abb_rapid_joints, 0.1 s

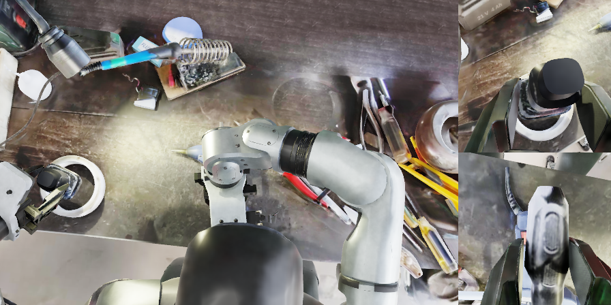R joints -118 -21 98 9 24 -30 74, 158 40 66, -33 -7 -94, -20 98 0, 33. L joints 39 52 79 -32 -43 53 -69, 150 303 132, 67 -36 -65, -47 -89 1, 42. Camera 104 27 885, 16 2 -99, 14 -99 0
T_ROB_R: MoveAbsJ [-117.9,-21.0,97.9,8.6,24.3,-29.8,74.1], vmax, fine, tool0;
T_ROB_R: g_MoveTo 32.6;
T_ROB_L: MoveAbsJ [39.2,51.8,78.6,-31.9,-42.8,52.7,-69.0], vmax, fine, tool0;
T_ROB_L: g_MoveTo 42.5;

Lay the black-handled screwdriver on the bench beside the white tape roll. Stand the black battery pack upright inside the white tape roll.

T_ROB_R: MoveAbsJ [-119.1,-14.0,96.5,16.3,32.3,-18.4,74.2], vmax, fine, tool0;
T_ROB_R: g_MoveTo 0.0;
T_ROB_L: MoveAbsJ [39.2,51.6,79.0,-31.9,-42.7,51.8,-69.5], vmax, fine, tool0;
T_ROB_L: g_MoveTo 0.0;
